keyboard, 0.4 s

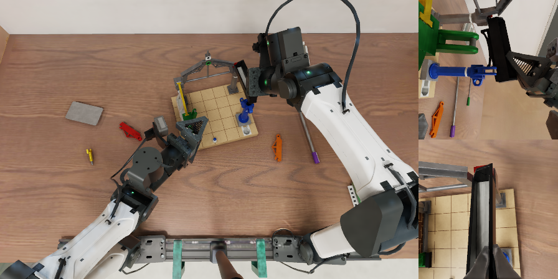R 120 582 372, -28 81 52, 96 21 19, 3. L -20 598 235, 64 18 75, 15 -98 11, 92. Camera 784, 0 94 33, 100 0 0

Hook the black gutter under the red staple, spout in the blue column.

R> a1 f2 w5 i1 x3
